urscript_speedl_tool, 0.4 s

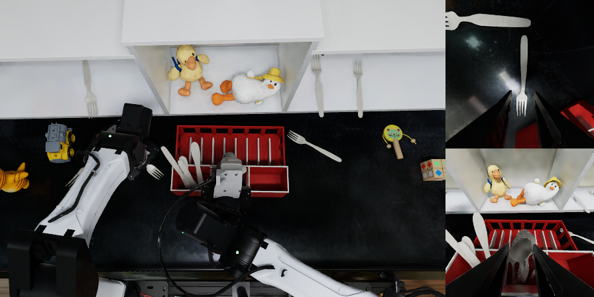R -3 692 143, 3 47 88, 100 1 -4, 34. L -239 795 194, -20 97 17, 61 -1 79, 33. Camera 848, -2 96 27, 100 2 0

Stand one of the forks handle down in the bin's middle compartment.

speedl(in_tool([0.020, 0.001, -0.055, -0.01, 0.00, 0.00]), a=5) # right
rq_move(130) # right
speedl(in_tool([-0.032, -0.016, 0.077, 0.02, -0.01, 0.03]), a=5) # left
rq_move(166) # left
